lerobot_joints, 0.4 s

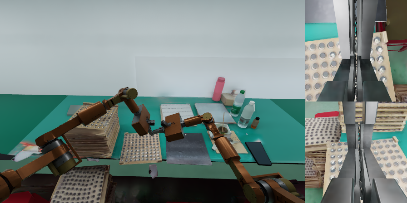R joints 156 -91 -78 -42 63 81 -80, 741 -12 172, 6 90 -42, 100 -7 0, 0. L joints 5 95 -51 -40 -66 80 48, 743 9 159, -4 -46 -89, -100 6 1, 0. Base. Camera 158 0 742, 84 0 -54, 1 -100 0
{"right_j1.pos": 156.1, "right_j2.pos": -90.9, "right_j3.pos": -77.8, "right_j4.pos": -42.1, "right_j5.pos": 63.1, "right_j6.pos": 80.9, "right_j7.pos": -80.3, "right_grip.pos": 0, "left_j1.pos": 5.3, "left_j2.pos": 95.1, "left_j3.pos": -50.6, "left_j4.pos": -39.6, "left_j5.pos": -65.6, "left_j6.pos": 79.8, "left_j7.pos": 48.5, "left_grip.pos": 0, "forward.pos": 0.0, "left.pos": 0.0, "turn_left.pos": 0.0}

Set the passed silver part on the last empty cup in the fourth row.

{"right_j1.pos": 156.1, "right_j2.pos": -90.8, "right_j3.pos": -77.8, "right_j4.pos": -42.4, "right_j5.pos": 63.2, "right_j6.pos": 81.2, "right_j7.pos": -80.3, "right_grip.pos": 24, "left_j1.pos": 5.2, "left_j2.pos": 95.1, "left_j3.pos": -50.6, "left_j4.pos": -39.7, "left_j5.pos": -65.6, "left_j6.pos": 79.8, "left_j7.pos": 48.5, "left_grip.pos": 0, "forward.pos": 0.0, "left.pos": 0.0, "turn_left.pos": 0.0}
